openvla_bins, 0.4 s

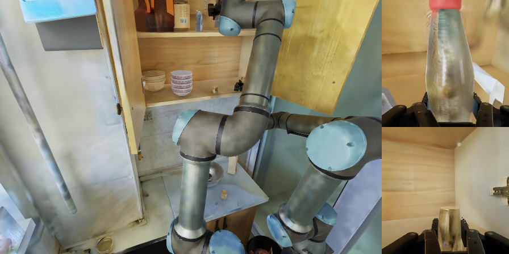R 289 -245 1014, -1 -56 83, 100 0 1, 35. L 139 -509 849, -2 -18 98, 100 -2 2, 60. Camera 1055, 0 -87 -49

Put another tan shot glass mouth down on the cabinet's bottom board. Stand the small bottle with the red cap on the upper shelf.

128 130 130 128 128 128 0 128 130 132 128 128 128 58
